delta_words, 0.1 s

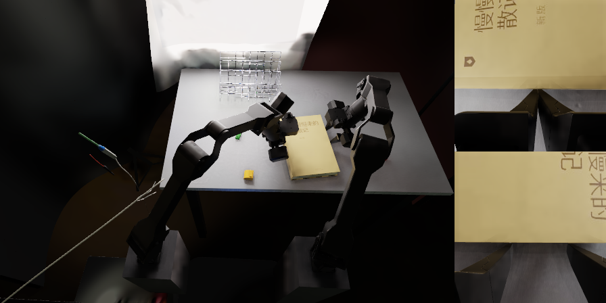R 371 818 613, -37 93 1, -10 -5 99, 54. L 187 822 591, 42 87 25, 11 23 -97, 0. Camera 852, 0 83 55, 100 0 0

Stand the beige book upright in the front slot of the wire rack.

R left 10 up 12 near 2 tipaway 2 ccw 1 tipleft 1 L right 7 up 18 near 1 tipaway 3 tipright 2
